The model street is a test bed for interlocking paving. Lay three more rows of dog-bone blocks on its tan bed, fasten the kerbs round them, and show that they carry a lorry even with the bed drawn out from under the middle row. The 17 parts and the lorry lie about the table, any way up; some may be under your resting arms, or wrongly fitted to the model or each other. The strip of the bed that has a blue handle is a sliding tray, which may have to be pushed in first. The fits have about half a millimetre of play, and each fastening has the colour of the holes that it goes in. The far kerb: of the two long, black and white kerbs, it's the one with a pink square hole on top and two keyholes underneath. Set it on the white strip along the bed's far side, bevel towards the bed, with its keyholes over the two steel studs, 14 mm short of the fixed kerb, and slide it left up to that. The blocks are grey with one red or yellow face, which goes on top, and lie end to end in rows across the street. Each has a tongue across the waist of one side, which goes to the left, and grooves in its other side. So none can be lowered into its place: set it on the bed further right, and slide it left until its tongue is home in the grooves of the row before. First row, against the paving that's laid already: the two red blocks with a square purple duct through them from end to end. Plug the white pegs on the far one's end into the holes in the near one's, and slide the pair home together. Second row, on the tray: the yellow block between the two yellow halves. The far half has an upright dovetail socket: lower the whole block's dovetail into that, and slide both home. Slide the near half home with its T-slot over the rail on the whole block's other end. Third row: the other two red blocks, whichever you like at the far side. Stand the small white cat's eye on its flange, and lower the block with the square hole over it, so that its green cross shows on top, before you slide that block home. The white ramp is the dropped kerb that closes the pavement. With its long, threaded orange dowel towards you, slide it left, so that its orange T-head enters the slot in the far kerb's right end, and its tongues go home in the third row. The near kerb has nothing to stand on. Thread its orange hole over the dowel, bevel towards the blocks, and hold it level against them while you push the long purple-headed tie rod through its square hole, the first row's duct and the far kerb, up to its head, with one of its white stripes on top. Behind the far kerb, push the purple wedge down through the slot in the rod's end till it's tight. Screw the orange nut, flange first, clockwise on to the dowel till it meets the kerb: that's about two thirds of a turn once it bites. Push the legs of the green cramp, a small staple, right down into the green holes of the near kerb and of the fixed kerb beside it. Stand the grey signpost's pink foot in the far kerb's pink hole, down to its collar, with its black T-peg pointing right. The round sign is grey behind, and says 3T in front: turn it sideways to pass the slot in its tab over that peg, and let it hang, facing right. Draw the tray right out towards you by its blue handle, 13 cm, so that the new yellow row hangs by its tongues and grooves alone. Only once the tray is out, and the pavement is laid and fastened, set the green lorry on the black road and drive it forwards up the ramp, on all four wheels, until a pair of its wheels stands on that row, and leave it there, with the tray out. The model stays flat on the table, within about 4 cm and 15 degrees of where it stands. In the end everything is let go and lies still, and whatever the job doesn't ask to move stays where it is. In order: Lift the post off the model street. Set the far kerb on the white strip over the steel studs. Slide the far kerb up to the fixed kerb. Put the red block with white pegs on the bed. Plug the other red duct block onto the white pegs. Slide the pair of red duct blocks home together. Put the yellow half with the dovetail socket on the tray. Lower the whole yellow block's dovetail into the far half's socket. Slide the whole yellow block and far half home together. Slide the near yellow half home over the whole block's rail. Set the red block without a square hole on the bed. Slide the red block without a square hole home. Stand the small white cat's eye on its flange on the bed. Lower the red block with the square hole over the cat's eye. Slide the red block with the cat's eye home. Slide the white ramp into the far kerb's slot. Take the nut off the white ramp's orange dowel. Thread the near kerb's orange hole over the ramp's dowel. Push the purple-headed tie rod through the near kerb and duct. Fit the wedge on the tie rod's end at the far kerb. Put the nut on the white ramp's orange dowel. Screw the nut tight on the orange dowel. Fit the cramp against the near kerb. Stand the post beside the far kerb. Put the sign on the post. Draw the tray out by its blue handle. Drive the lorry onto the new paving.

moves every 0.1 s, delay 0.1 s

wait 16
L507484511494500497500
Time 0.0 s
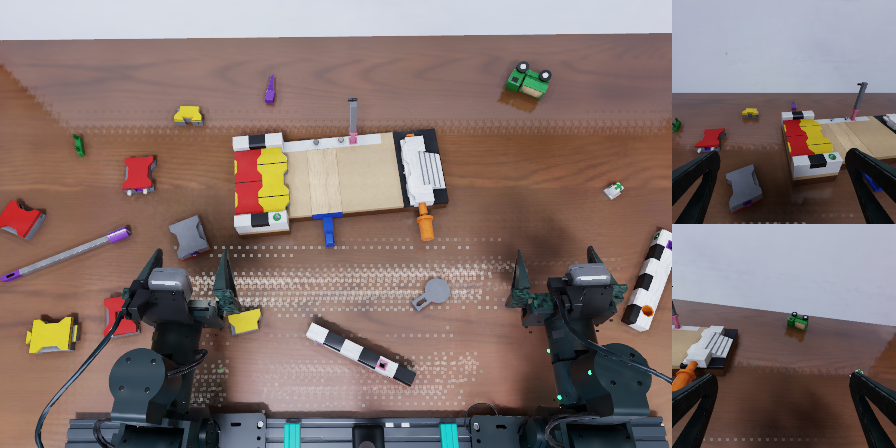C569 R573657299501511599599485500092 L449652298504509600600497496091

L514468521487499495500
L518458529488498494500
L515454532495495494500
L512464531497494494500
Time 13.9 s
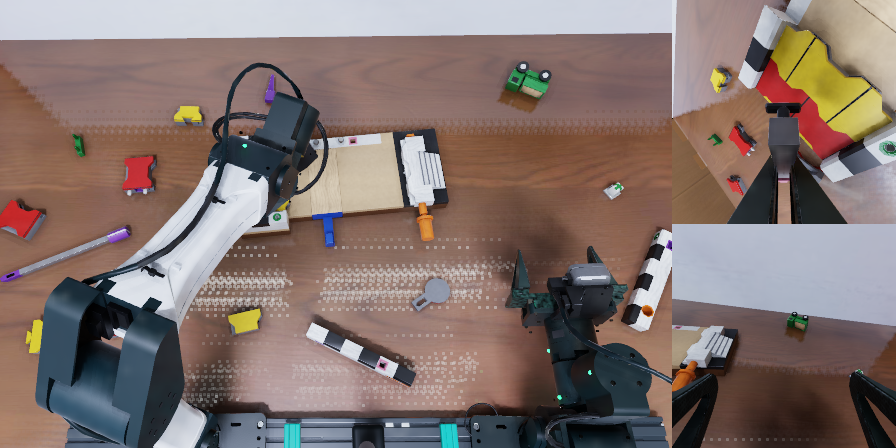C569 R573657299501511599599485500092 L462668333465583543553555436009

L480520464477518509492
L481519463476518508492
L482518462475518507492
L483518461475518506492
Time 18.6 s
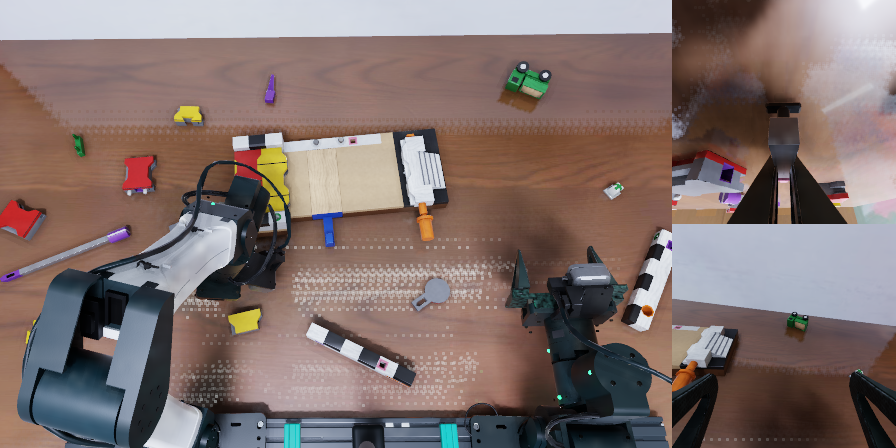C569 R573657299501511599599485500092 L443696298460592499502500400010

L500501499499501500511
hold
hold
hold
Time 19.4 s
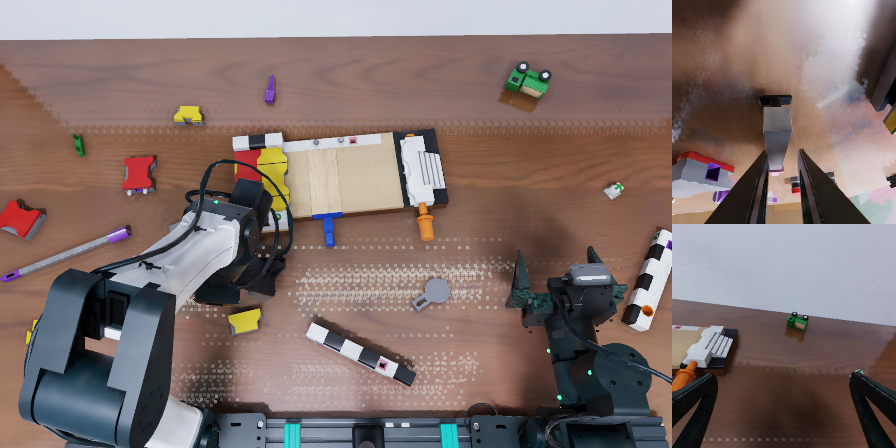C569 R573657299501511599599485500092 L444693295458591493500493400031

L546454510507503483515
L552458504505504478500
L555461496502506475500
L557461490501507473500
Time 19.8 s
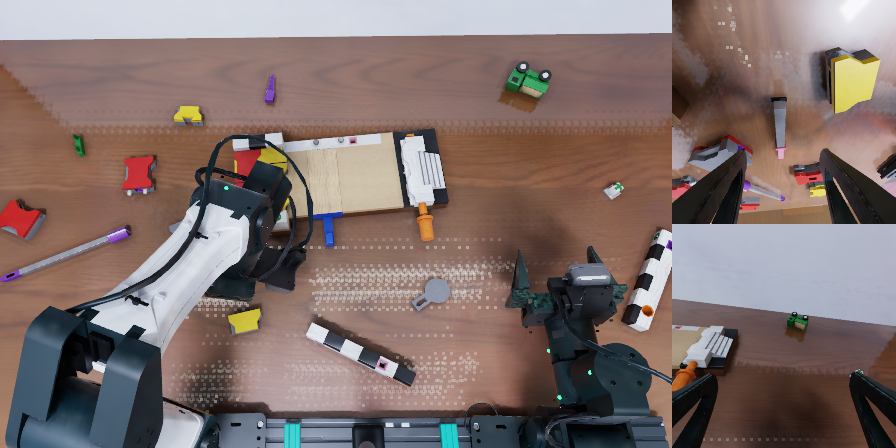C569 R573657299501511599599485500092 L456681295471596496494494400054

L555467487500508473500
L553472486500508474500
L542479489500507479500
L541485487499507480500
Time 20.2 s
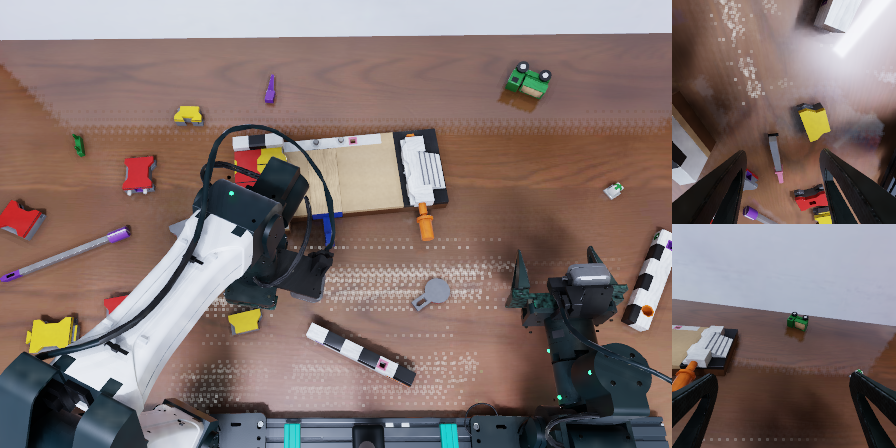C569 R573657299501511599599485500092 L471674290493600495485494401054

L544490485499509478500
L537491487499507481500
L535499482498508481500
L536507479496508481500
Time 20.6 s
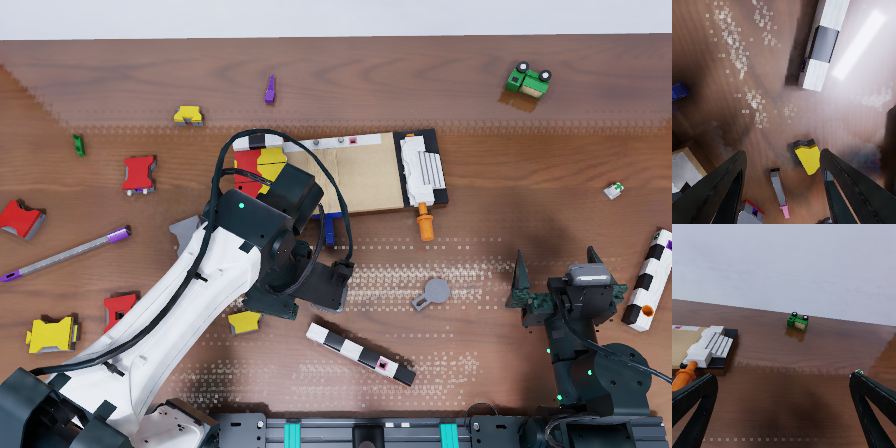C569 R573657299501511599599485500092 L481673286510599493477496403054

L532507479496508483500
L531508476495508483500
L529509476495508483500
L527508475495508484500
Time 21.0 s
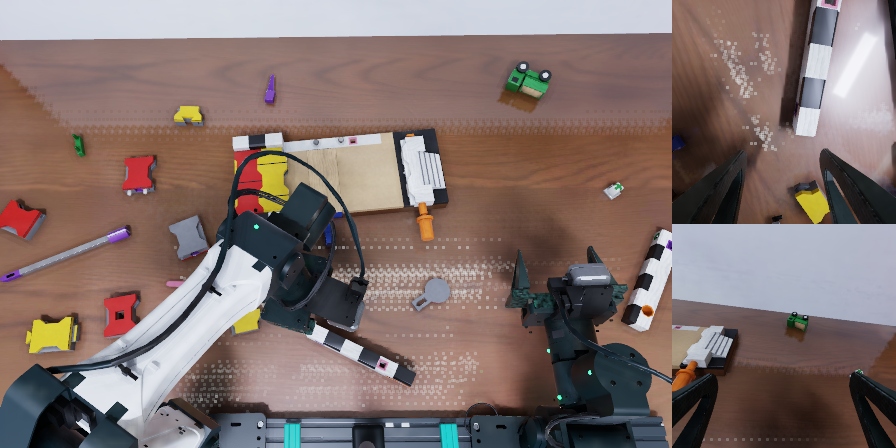C569 R573657299501511599599485500092 L490678281524596488469497405054

L520502481496506488500
L517499483497506489500
L516499485498505489500
L514499484498505490500
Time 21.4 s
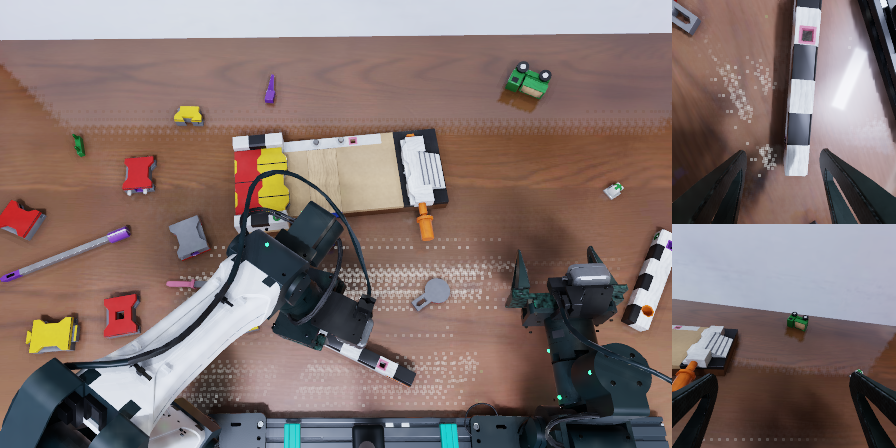C569 R573657299501511599599485500092 L496682276533593483463496407054

L513497485498505490500
L512496488499504491500
L511496489499504492500
L510496489499504492500
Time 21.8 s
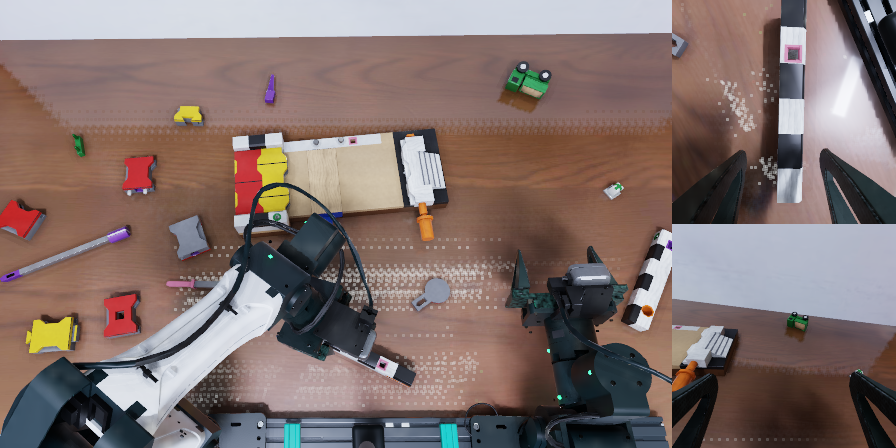C569 R573657299501511599599485500092 L498684272538590479459496409054

L510496490499503492500
L510495491499503493500
L508494493499503494500
L507493495500502495500
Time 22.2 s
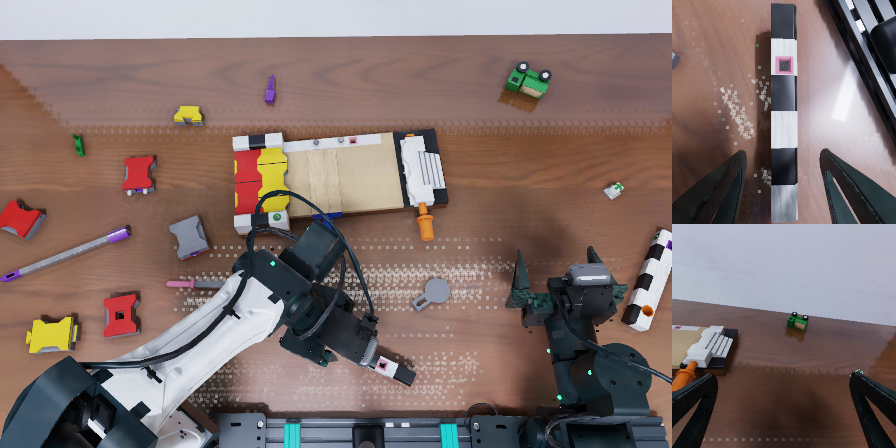C569 R573657299501511599599485500092 L499685270541588477457496410054

L505493496500501496500
L505493497500501496500
L505493497500501496500
L505493497500501496500
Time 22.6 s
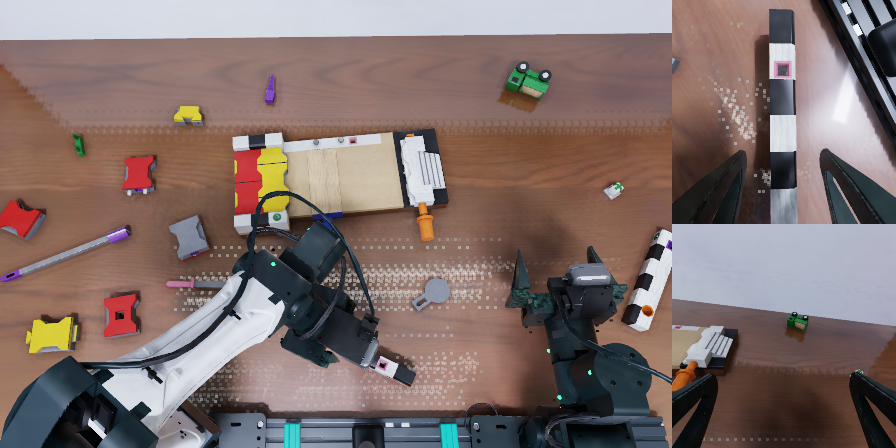C569 R573657299501511599599485500092 L500685270542588476456496410054

L504494498501501497500
L504494498501501497500
L504494498501501497500
L504494498501501497500
L504494498501501497500
L504494498500501497500
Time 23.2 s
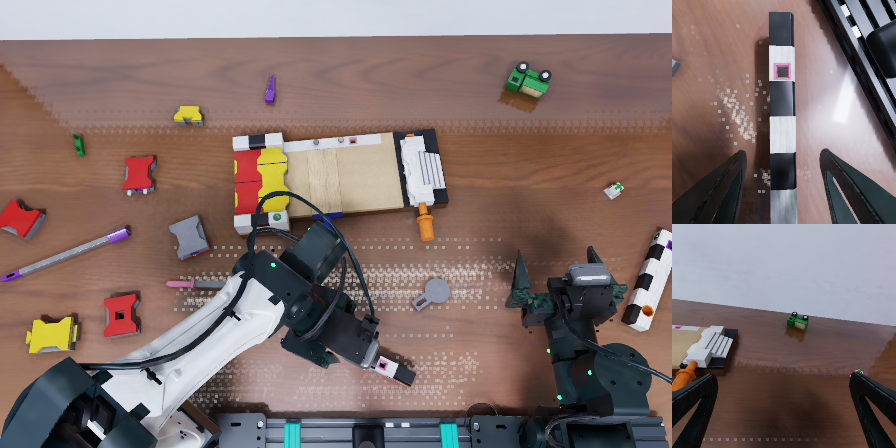C569 R573657299501511599599485500092 L500685269542588476456497410054

L503496498
L502498499
L501498499
hold
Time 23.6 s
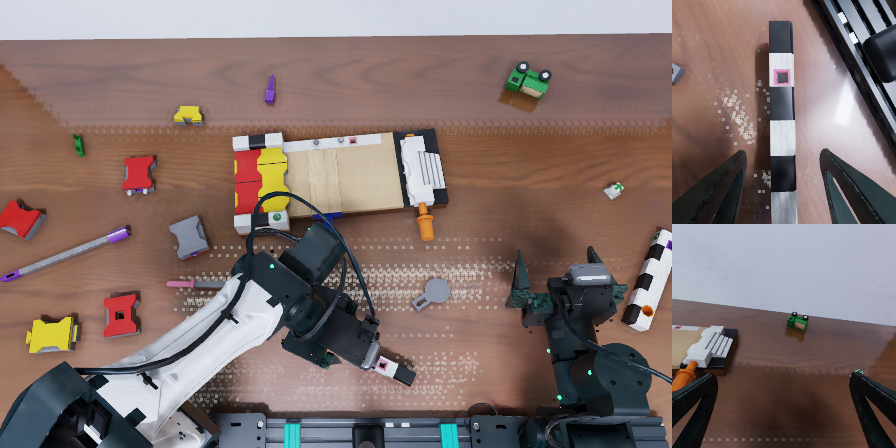C569 R573657299501511599599485500092 L501684269544587476456498410054

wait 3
L505507497501500499500
L509515495
L507514494
L505516494498497502500
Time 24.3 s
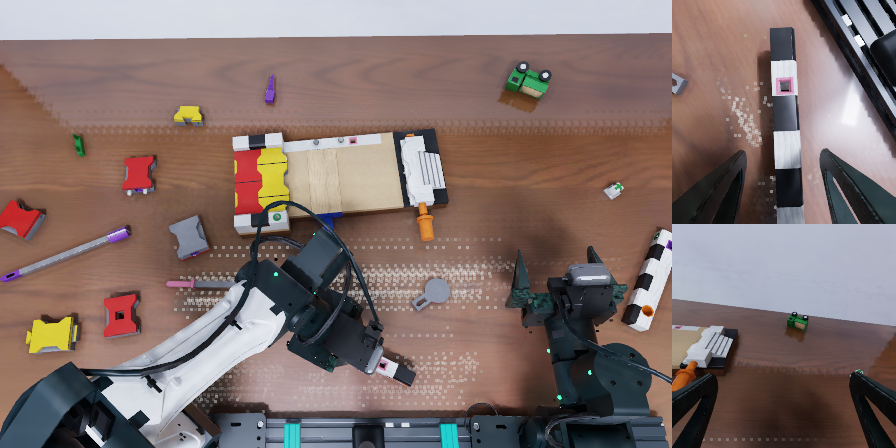C569 R573657299501511599599485500092 L503685268546586478453503412054

L505518496498496502500
L502519495496496503500
L500518495496496504500
L501516496497497504500
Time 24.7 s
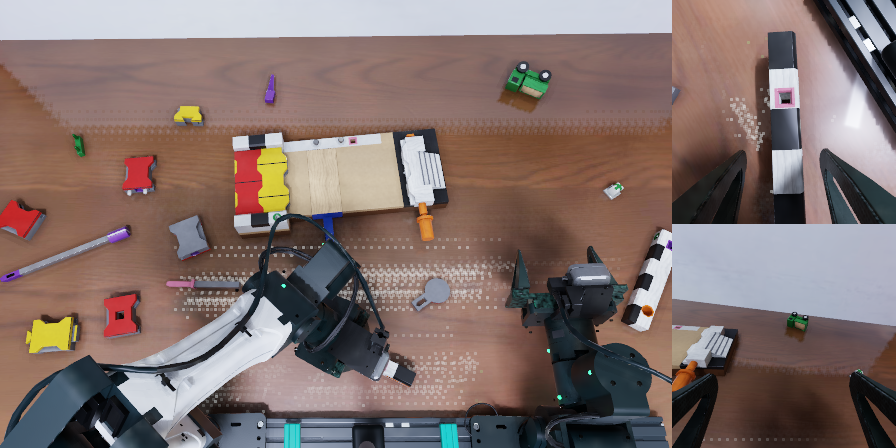C569 R573657299501511599599485500092 L506689267548585479454504411054

L501515496497497504500
L499513498497497504500
L499513499497497504500
L500513499498497504500
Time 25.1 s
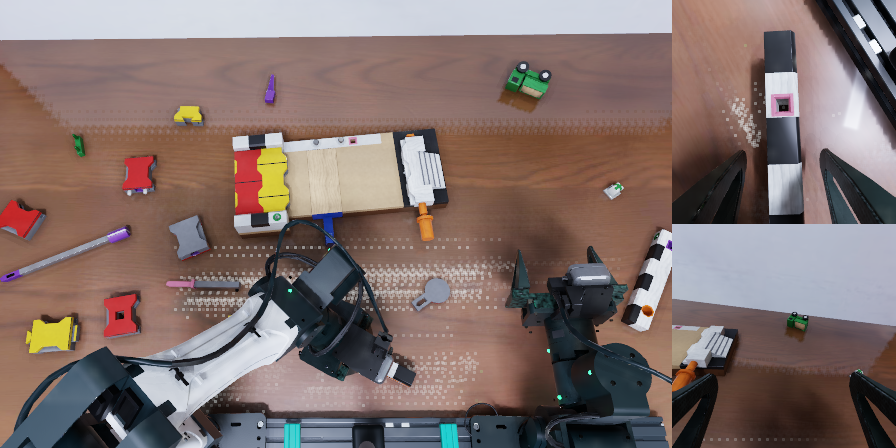C569 R573657299501511599599485500092 L507691266548585478454503411054

L501515498498497504500
L499513498498497504500
L496511499498497504500
L496509500498497504500
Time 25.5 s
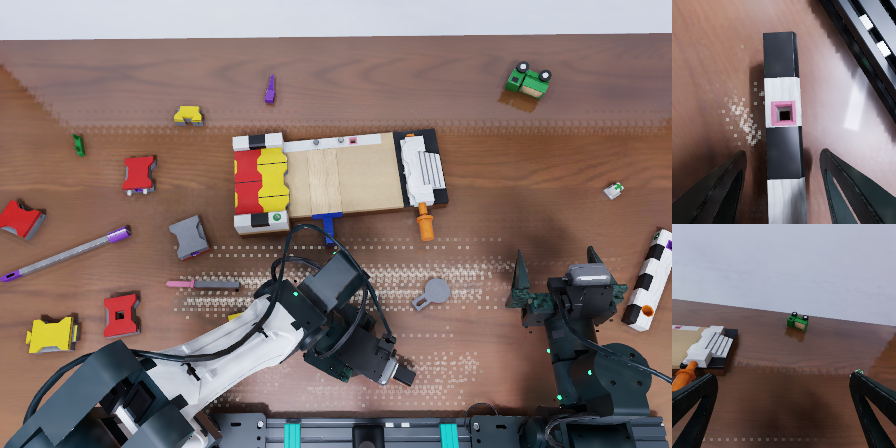C569 R573657299501511599599485500092 L508693265548585478454503411054

L496508501498497504500
L497507501499497504500
L497507501499497504500
L497507501499497504500
L497507502499497503500
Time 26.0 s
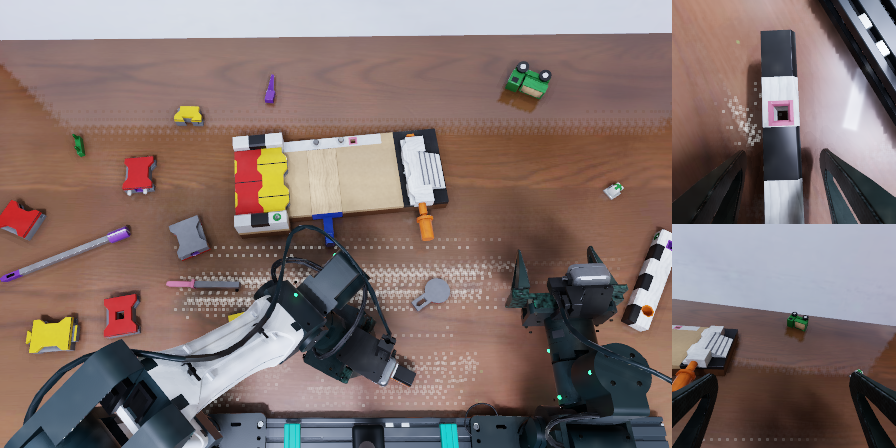C569 R573657299501511599599485500092 L508693265548585478454503411054

L497507502499498503500
L496507501499498504500
L496507501499498504500
L496507501499498504500
L496507502499498504500
L496507501499498504500
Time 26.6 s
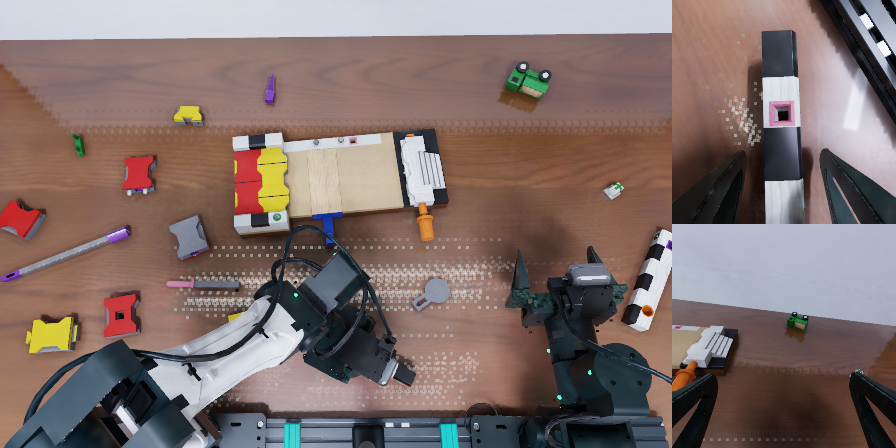C569 R573657299501511599599485500092 L508694265548585478454503411054

L497506501499498503500
L497505501499498502500
L497505501499498502500
L497505501499498502500
L498504501499498502500
L498504501499498502500
L498504502499498502500
L498504502
L498504502
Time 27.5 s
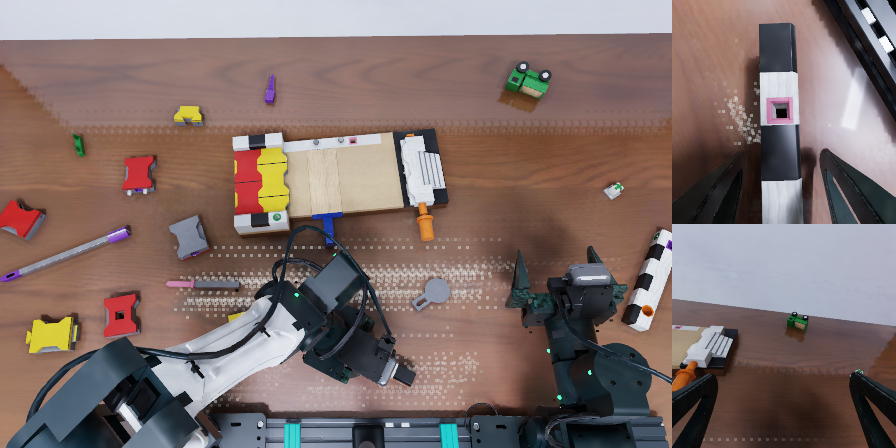C569 R573657299501511599599485500092 L508694265547586478455502411054

L499503502
L499503502
L499503502
L499502502
L499502502
L499502502
L499502502
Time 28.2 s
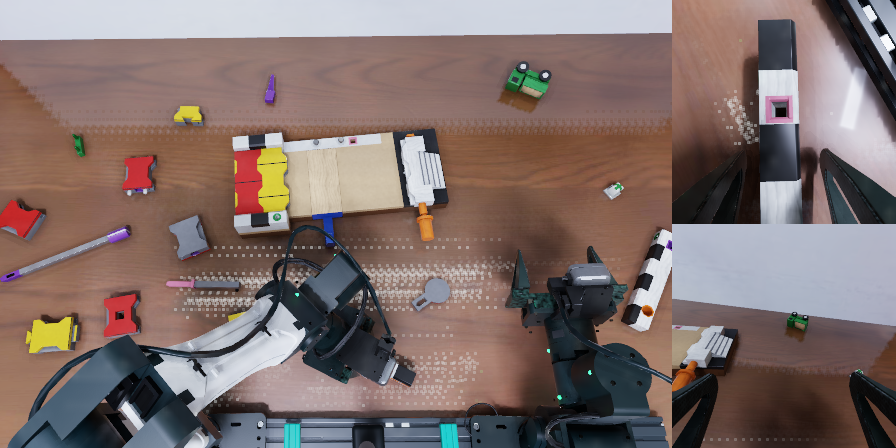C569 R573657299501511599599485500092 L508695265546586478455501411054

L499502502
L499502502
L499502502
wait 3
L501499500500500500460
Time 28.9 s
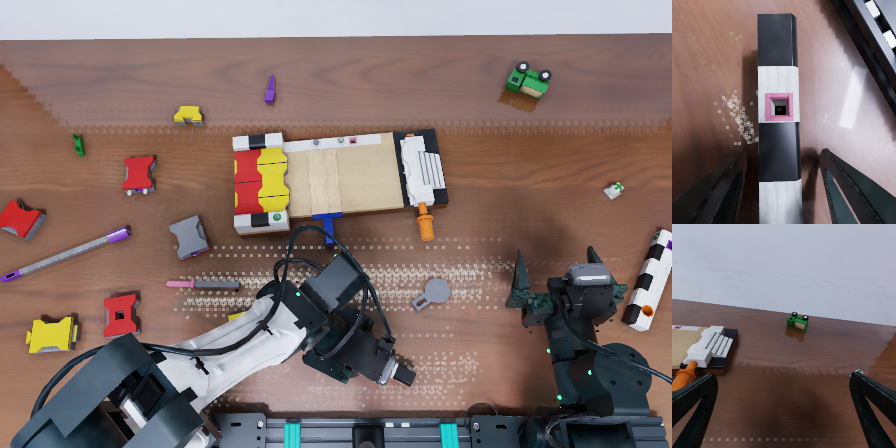C569 R573657299501511599599485500092 L507695265546586478456500410054

L501499500500500500460
L500499500500500500468
L500499501500500500479
L500499500500500500479
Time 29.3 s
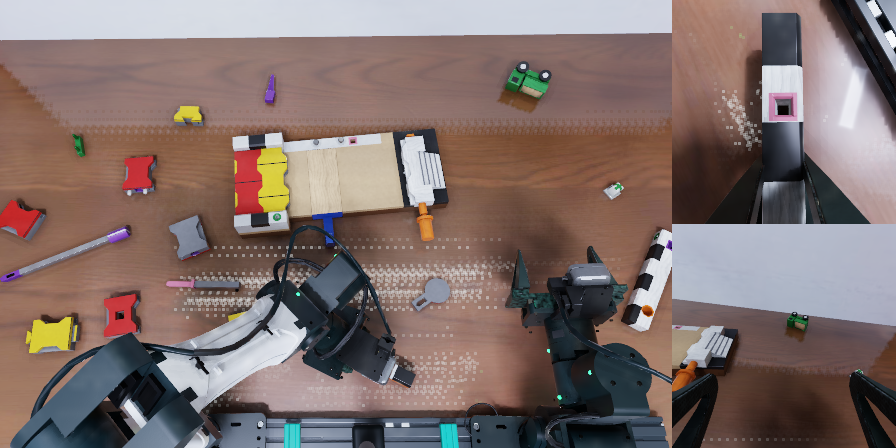C569 R573657299501511599599485500092 L507695265545586478456500410022

L501499500500500500479
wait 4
L500482501
L499464502
L509452517503498498490
L523446536506497493490
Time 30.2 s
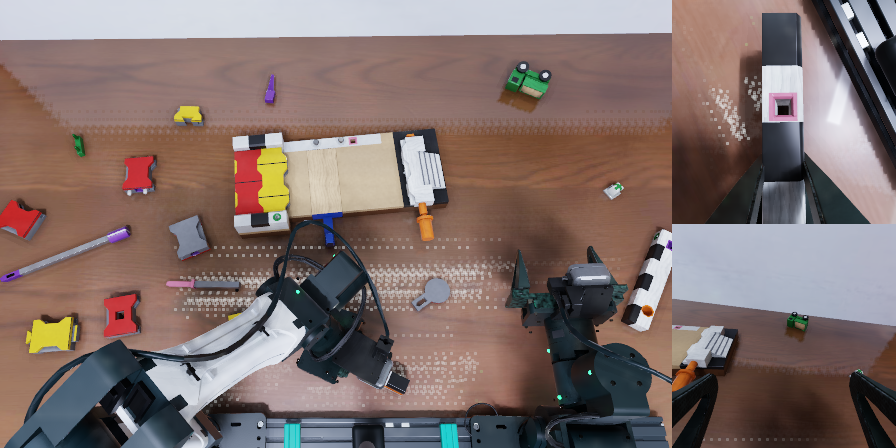C569 R573657299501511599599485500092 L505692263540588474457493410022

L525456546506495493490
L521469545504495496490
L517480541501495498490
L515482541501495498490
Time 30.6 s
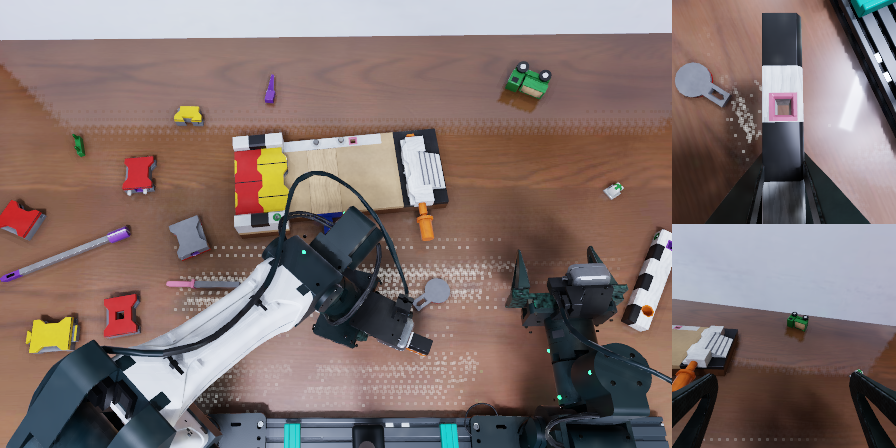C569 R573657299501511599599485500092 L512679276546587480462499408022

L514481544502495498490
L513481544502495498490
L511483545502495498490
L510484545502494498490
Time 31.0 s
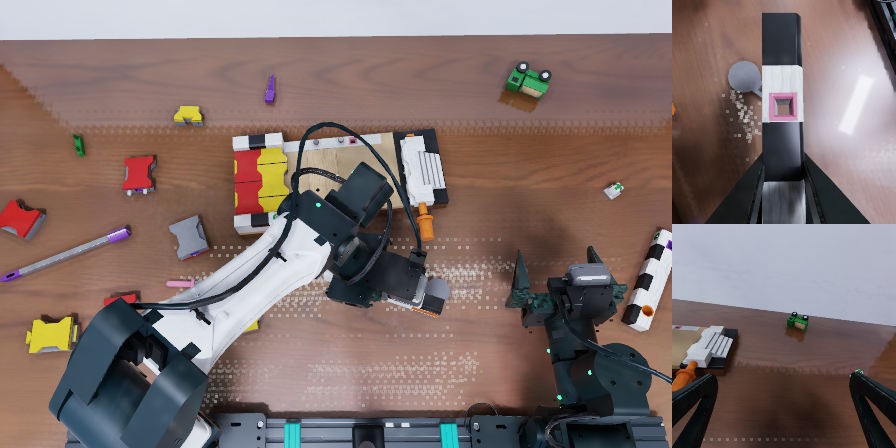C569 R573657299501511599599485500092 L517675289546587483468498405022

L508485545502494498490
L506486546502494498490
L504487547501494498490
L503488547501494498490
